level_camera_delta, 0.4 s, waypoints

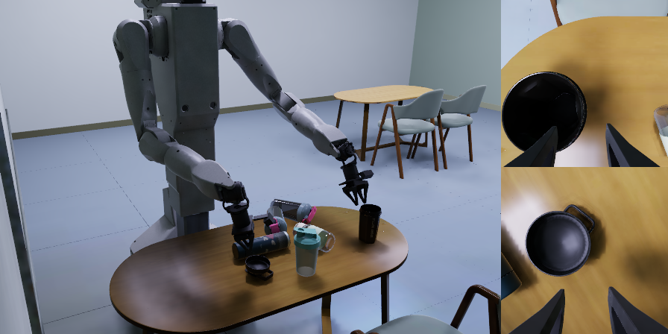R -6 794 1389, 24 97 5, -4 6 -100, 36. L 434 760 1682, 26 82 -51, -88 -1 -47, 40. Base. Head 0 65. Camera 932, 0 34 94, 100 0 0

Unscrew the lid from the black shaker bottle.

R499510503500500500499 L501500500499500499504 B500500500
